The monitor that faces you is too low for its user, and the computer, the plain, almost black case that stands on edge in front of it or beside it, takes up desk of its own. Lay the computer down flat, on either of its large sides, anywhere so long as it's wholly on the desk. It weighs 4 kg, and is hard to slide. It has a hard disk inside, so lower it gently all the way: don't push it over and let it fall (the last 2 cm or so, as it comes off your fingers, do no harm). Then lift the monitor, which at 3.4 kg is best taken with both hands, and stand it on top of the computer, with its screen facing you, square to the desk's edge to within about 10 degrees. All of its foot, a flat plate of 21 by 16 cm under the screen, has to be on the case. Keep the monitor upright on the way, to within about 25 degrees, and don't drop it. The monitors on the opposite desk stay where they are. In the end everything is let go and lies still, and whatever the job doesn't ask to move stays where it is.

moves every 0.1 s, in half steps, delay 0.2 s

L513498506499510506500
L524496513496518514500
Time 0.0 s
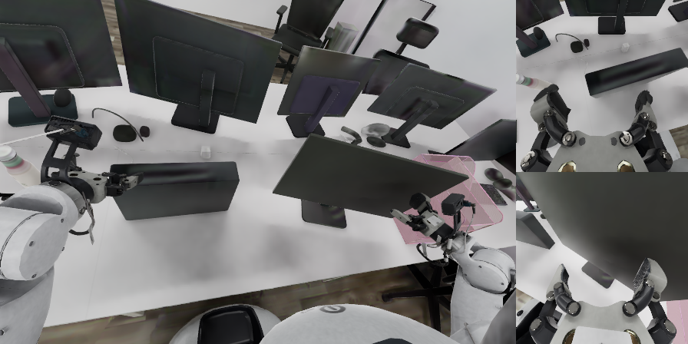C553 R647622330450524583586499552121e652638210 L446620323507556582600498493120e443629206

L536494519496526518500e456452512
L541496522495532522500e450442513
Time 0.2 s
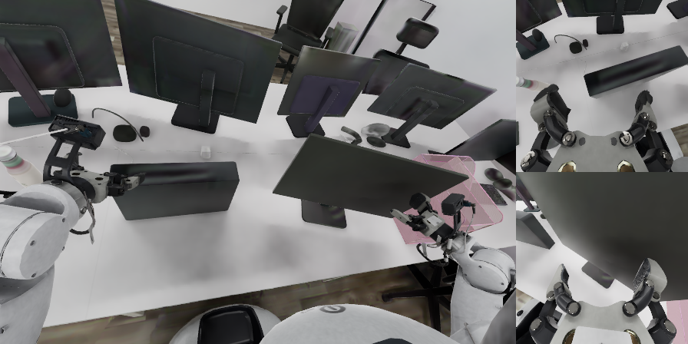C553 R647622330450524583586499552121e652638210 L447619323508557582599501489120e442628207

L538502521495532524500
L540504521495532522500
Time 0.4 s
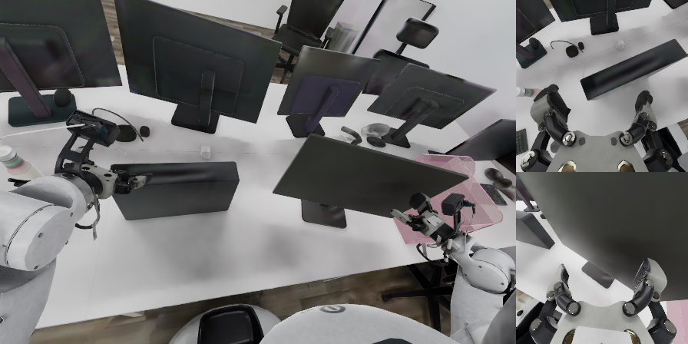C553 R647622330450524583586499552121e652638210 L451619325513559580598507479120e438624209

L540506521495532522500
L540508521495532524500e473454533
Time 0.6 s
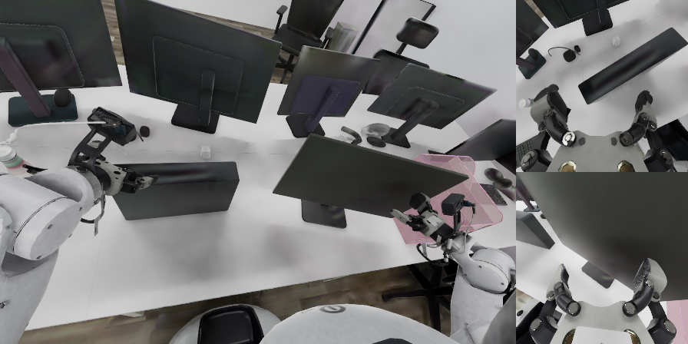C553 R647622330450524583586499552121e652638210 L455619327517562577594514468120e435619211

L538512521495532524500e475456533
L534514519495532524500
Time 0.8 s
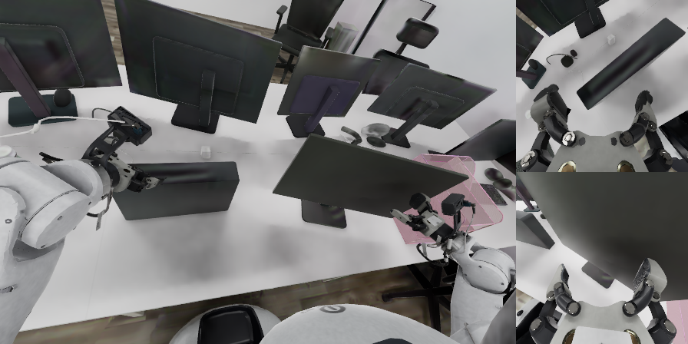C553 R647622330450524583586499552121e652638210 L460620329521564574588521457120e432616215

L534516521495532522500
L534516521495532522500
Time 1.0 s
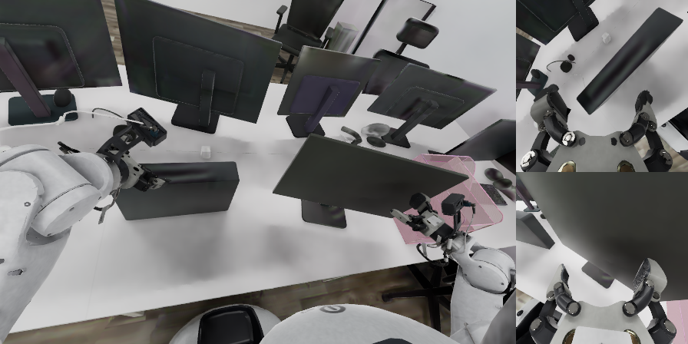C553 R647622330450524583586499552121e652638210 L463621331524568570580527446120e430612218

L534518519495532522500
L534520519495532522500e500480542
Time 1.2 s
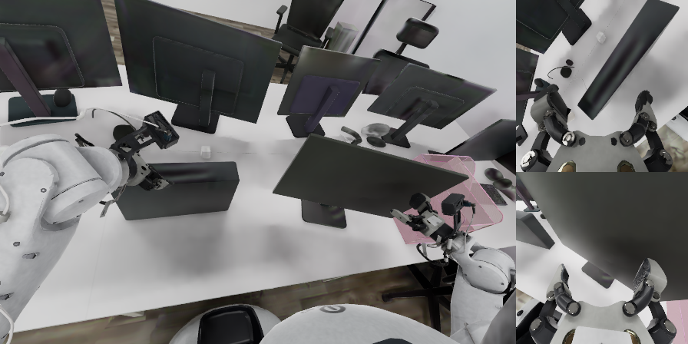C553 R647622330450524583586499552121e652638210 L466623333526570567573531439120e430611221

L530520518495530520500e497474538
L522518515497526520500
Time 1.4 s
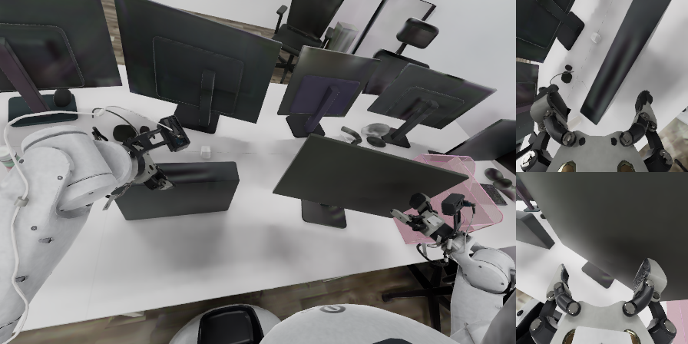C553 R647622330450524583586499552121e652638210 L469625334528573562563535431120e431611226

L515512510498518514500
L515512508496518512500
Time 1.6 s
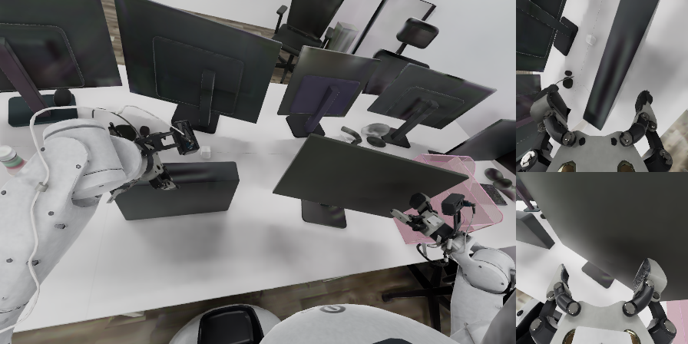C553 R647622330450524583586499552121e652638210 L473627336529577557550539422120e431608231

L511510508496516512500e494472517
L511508508499514510500e490466513
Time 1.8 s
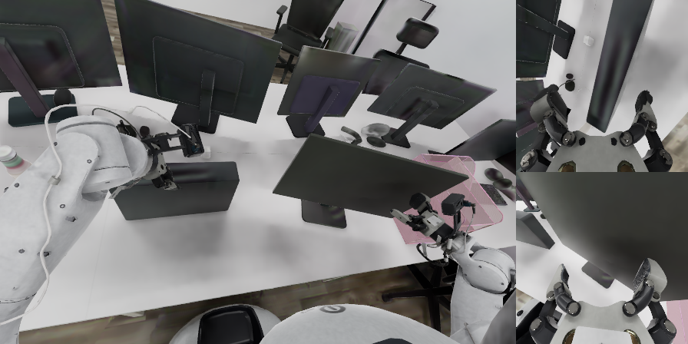C553 R647622330450524583586499552121e652638210 L475629337529579554543540419120e432607234

L503508504499512510500
L506508503499510508500
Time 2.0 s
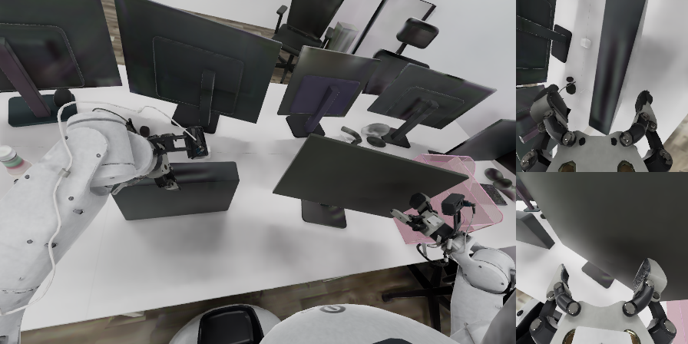C553 R647622330450524583586499552121e652638210 L476630338530580552536541416120e431605236

L507506505499512508500
L507508505496516512500e498476518
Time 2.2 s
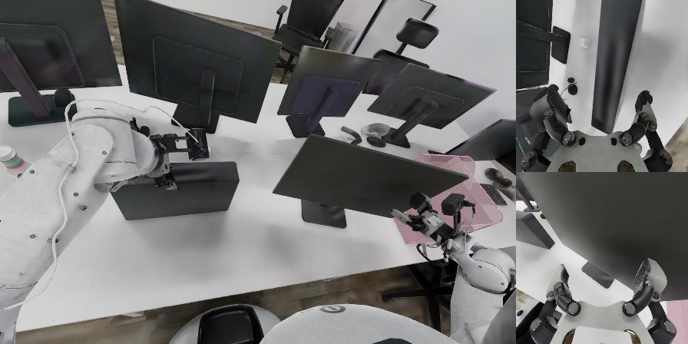C553 R647622330450524583586499552121e652638210 L477630338529582550532541415120e431603237

L505506505497514510500e494470515
L500502502499506506500
